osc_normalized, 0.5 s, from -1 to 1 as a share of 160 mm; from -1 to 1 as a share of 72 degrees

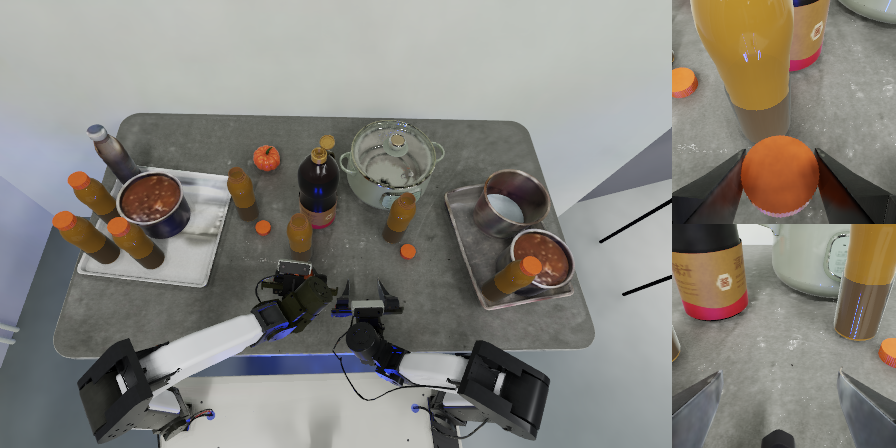R 278 -124 84, 96 1 -29, 1 -100 -2, 70. L 303 22 116, 77 -9 -64, -13 -99 -2, 41. Camera 6 0 949, 45 -6 -89, -3 -100 5

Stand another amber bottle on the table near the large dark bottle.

[-0.004, -0.639, 0.399, 0.013, 0.114, -0.097, -0.55, 0.144, 0.044, -0.524, 0.002, 0.004, -0.048, 1.00]
